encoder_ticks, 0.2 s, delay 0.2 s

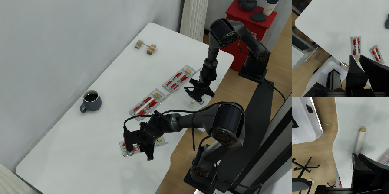R joints 50 135 -38 -79 15 46, 182 -167 15, 12 -23 -97, 98 -11 15, 11. L joints 8 76 -30 2 32 -39, 233 338 217, 25 3 -97, 67 -72 15, 24. Camera -26 742 1232, 30 -50 -82, -86 -51 0
2612,3582,1615,1154,2217,2575,11,2142,2911,1702,2072,2417,1601,24

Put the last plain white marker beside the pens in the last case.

2613,3509,1633,1345,2235,2384,0,2142,2911,1702,2072,2417,1601,24
